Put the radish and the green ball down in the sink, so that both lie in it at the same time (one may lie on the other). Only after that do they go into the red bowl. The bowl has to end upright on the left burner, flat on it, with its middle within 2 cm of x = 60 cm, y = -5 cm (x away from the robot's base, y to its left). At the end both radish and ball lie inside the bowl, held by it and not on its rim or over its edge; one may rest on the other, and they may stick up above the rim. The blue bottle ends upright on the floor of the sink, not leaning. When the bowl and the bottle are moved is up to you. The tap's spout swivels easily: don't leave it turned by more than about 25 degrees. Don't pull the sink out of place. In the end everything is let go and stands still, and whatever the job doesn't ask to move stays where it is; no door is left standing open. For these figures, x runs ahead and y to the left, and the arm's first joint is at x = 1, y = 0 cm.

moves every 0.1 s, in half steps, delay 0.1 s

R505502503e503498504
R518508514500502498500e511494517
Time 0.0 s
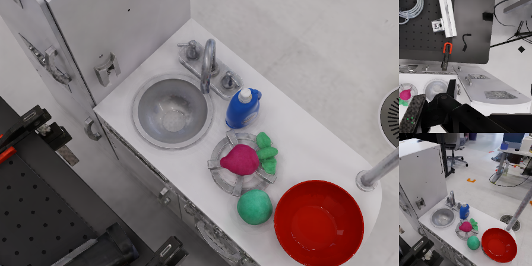C571 R425587320475597499423481560088e388505215

R539518529500506498500e521488535
R566532547499510496500e537480561
R596548563497514494500e555476587
R624564575495516493500e575474614
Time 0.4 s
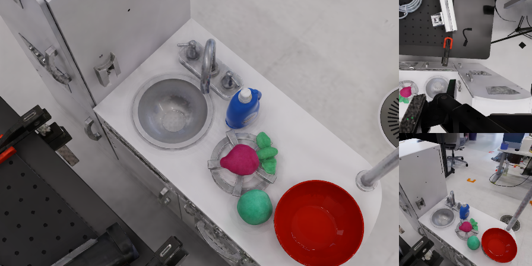C571 R429590323476597501424481562088e390504219

R646582586495518493500e595478636
R665604593493520491500e613486653
R679626593493522491500e629502665
R691650589492522489500e644520671
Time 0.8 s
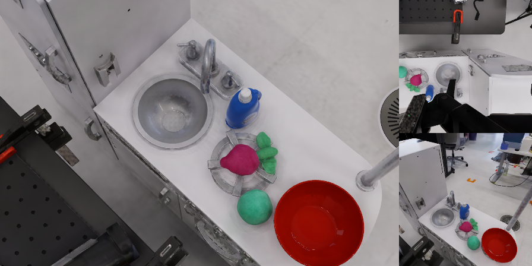C571 R449602333481598502429485568088e401502234

R696674580492522489500e655542671
R644632558493516493500e616540627
R643646550493516493500e621558622
R648664541495516491500e626576617
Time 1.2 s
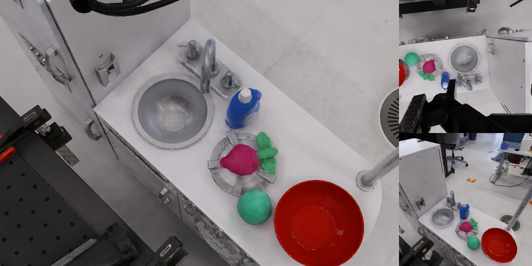C571 R475628343486599501436490576088e422507257

R664696530496518486500e639600617
R664730514496518488500e650624615
R621678509495514493500e614602586
R611686500497512492500e610616577
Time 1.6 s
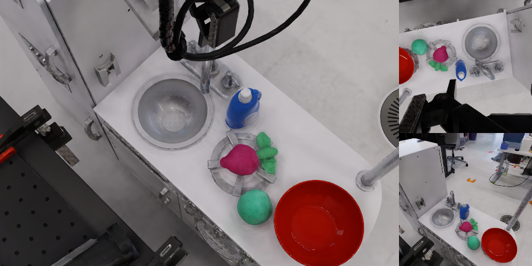C571 R494652344491600501441494581088e437517270

R604690491497512490500e605628565
R602708477498512488500e605644557
R593724460499510490500e604658549
R578724452499510490500e595664539
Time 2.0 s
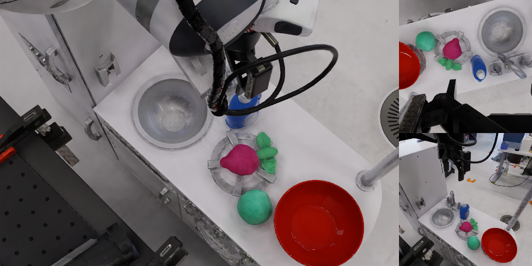C571 R507681340495600500446497584088e452534279

R564708452499508492500e581658529
R548680459501506492500e563642519
R535646466501504494500e548620511
R529610476501504494500e533594505
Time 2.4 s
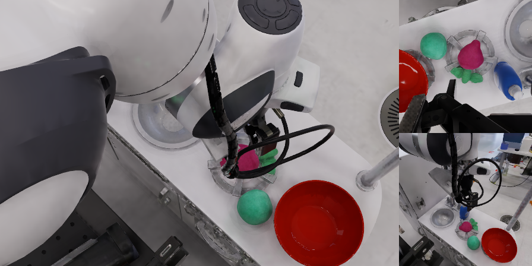C571 R513712330497600500449499586088e464554283

R524570486501502494500e521564503
R522536497e510536501
R519512503
R517498506
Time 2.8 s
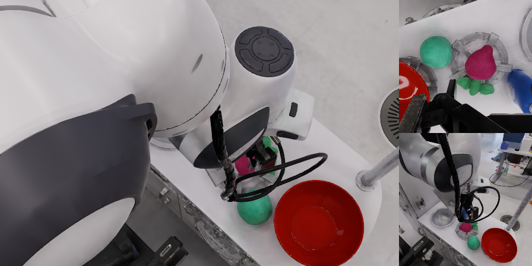C571 R515724327499600500450499586088e467565284

R515496506
R512496502
R510498501
R506500497
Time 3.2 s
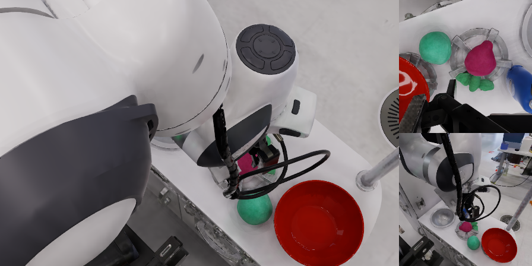C571 R516723328500600501450499586088e467565284

R504502497
hold
hold
hold
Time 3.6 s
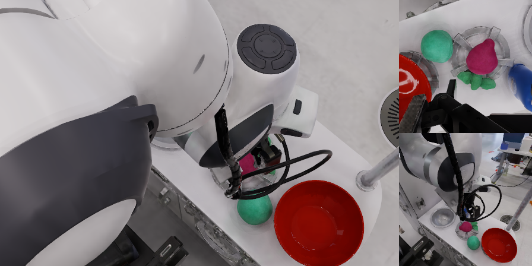C571 R517723328500600500450500587088e467565284

hold
R500530500500512500500
R502560500500524500500
R504564499500524500500
R507582503500526500492
R507590507500528500492
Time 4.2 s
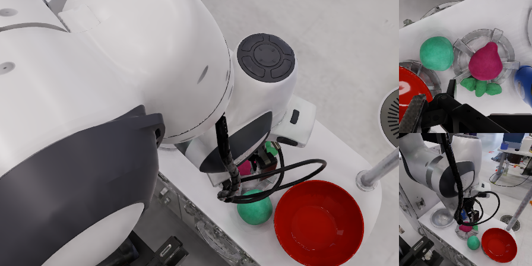C571 R516731326499600499459500591086e468572284

R510588511502528498494
R508588513502520498500
R508584513502512498500
R508576513502506498500
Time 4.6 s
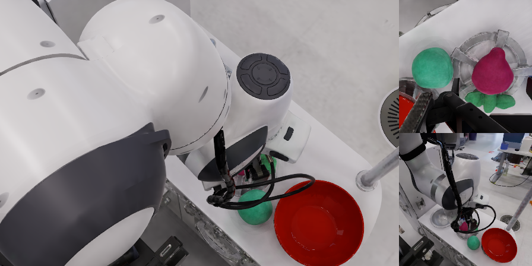C571 R516741326499600499468501595079e468582285

R510570511
R510548511
R508528511
R506512511
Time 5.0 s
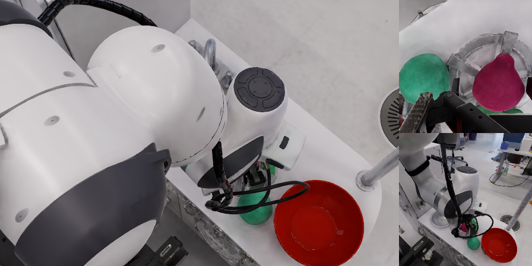C571 R517751327500600499469501595079e468591285

R505502509
R503498508
R501498506
R498500502500502500460
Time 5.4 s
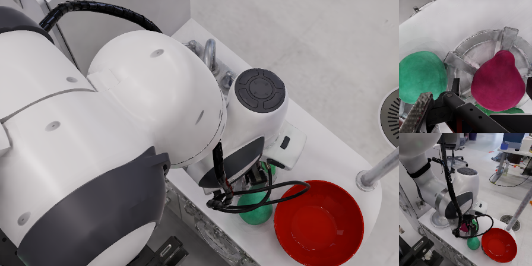C571 R518752328500600500470500595079e467593286

R496500501500500500460
R498502498500498500460
R499500496500498502460
R499500496500498502460
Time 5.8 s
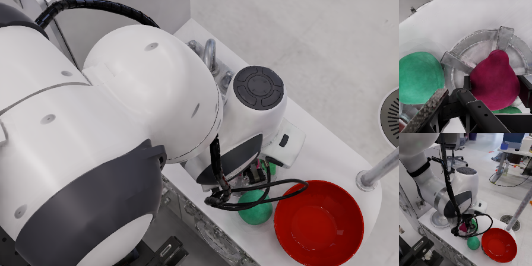C571 R517751328501600500471500596055e467593286

R499502494500498502460
R499502494500498502460
R499502496500500502460
R499502496
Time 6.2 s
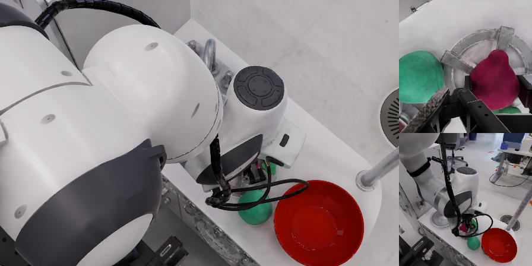C571 R518751328501600500470500595055e467593286

R499502496
R497502496
hold
R494474501
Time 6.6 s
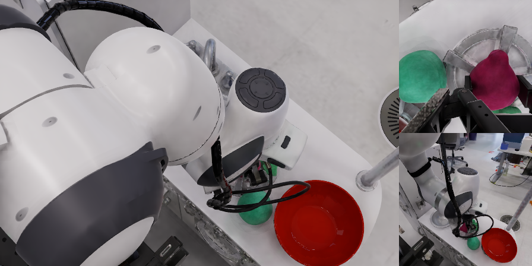C571 R518751328500600500470500595055e467592286

R490450499
R475416498
R461384494
R461392496
R467414497
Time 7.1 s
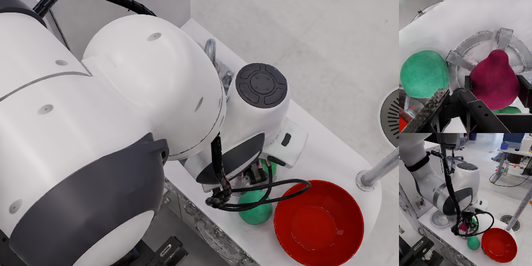C571 R516744327499600500470500595055e467586286

R473440498
R480462499
R484474502
R489476506
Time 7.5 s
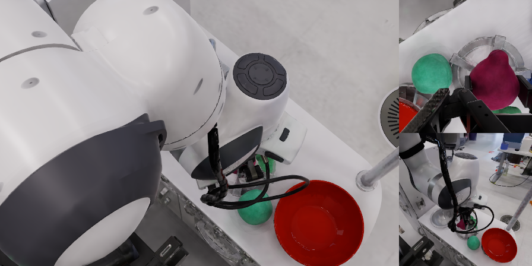C571 R514739326498600499470500595055e467579286

R491478507
R493482505
R496488503
R500496500
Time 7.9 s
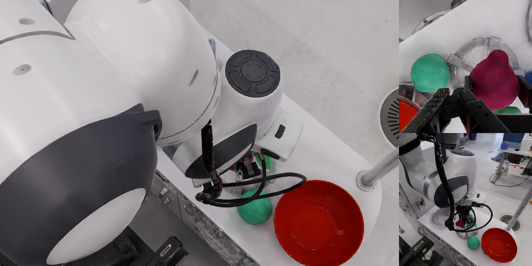C571 R513737327499600500470500595055e467576287

hold
R504506497
R504506497
R504506499
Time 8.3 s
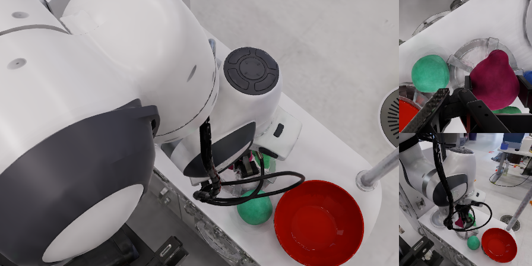C571 R513736327499600500471500596055e467575287

R504506499
R504506499
R504506499
R504506499
R502506502
R502506502
R502506502
R503504504
R503504504
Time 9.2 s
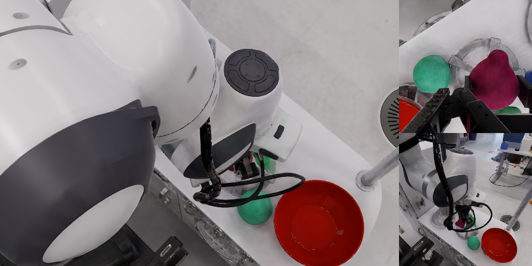C571 R513736327499600500471500596055e467576287

R503502504
R503502504
hold
hold
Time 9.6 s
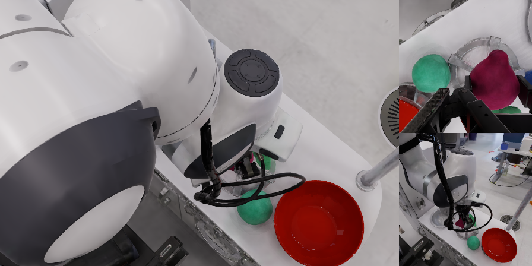C571 R513737327500600500471500596055e467576287

hold
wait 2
R468502505500500502490
R441504509503502504490
R441504509
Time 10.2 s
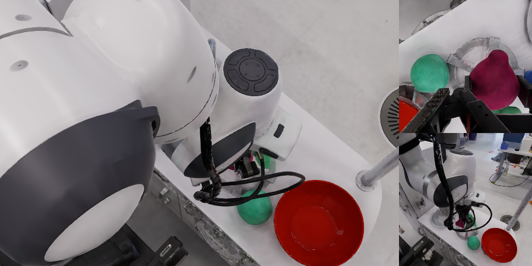C571 R512737327500600500470500595055e466576287

R423502511505504505490
R413500513505506507490
R403498514505508509490
R401498525506508511490
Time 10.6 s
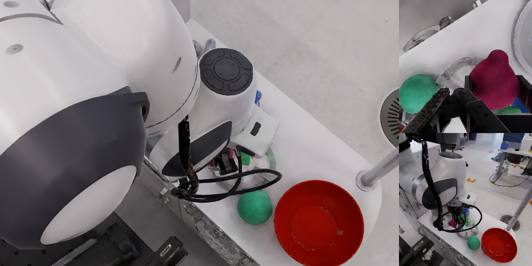C571 R502739330498600502471497596055e465576290

R402496535506508511490
R407496542506508511490
R417498555507508509490
R426500563507508509490
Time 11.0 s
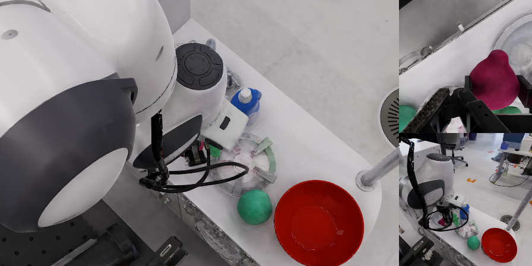C571 R489741336493600505474494596055e462576292

R434504570507508509490
R446520575505508509490
R457536579505508509490
R465548576505508509490
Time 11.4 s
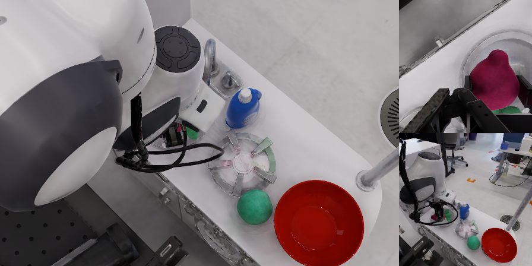C571 R479741346489599508477490597055e460579295

R479568562503506508490
R493580548501504506490
R506582538
R508570529
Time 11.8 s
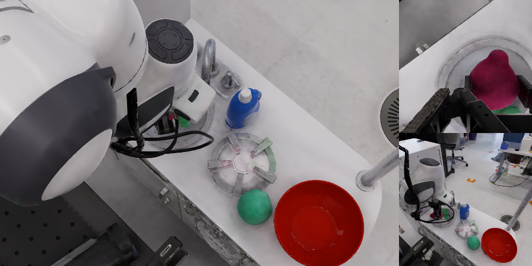C571 R476751354487599510479488597055e457589297

R509560523
R509550519
R507542517
R504534516
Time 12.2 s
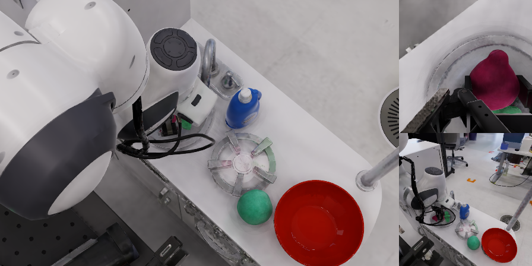C571 R477759356487599510480487597055e455598297

R504528512
R501524510
R501522506
R501522506
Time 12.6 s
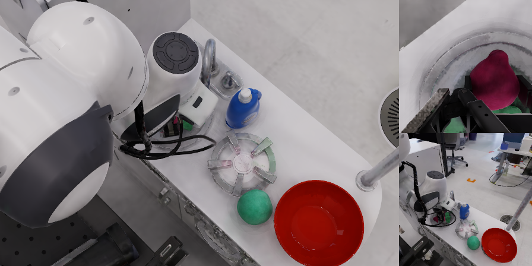C571 R477763357487599511480487597055e454604296

R501522504
R501520504
R501516504
R500512502
